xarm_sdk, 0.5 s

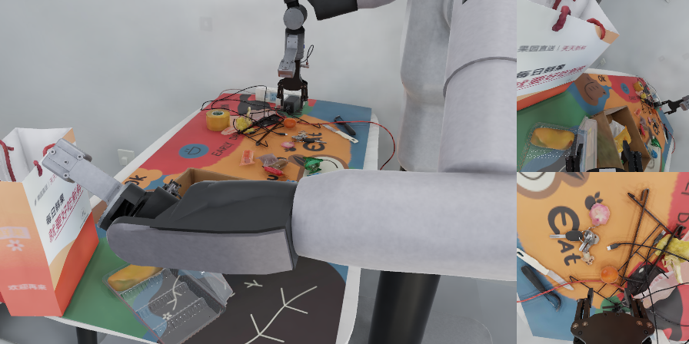R 377 -438 88, 0 0 -100, 100 1 0, 55. L 448 297 153, 41 -73 -54, -36 -68 64, 70. Camera 117 814 570, 25 -83 -50, -96 -28 0
right.set_servo_cartesian([376.8, -437.6, 87.6, -179.8, 0.0, 90.3])
right.set_gripper_position(658)
left.set_servo_cartesian([448.4, 297.4, 153.4, 130.1, -32.8, 4.5])
left.set_gripper_position(850)

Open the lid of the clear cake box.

right.set_servo_cartesian([376.9, -437.6, 87.4, -179.8, 0.0, 90.2])
right.set_gripper_position(668)
left.set_servo_cartesian([429.2, 287.8, 168.1, 130.4, -32.7, 3.9])
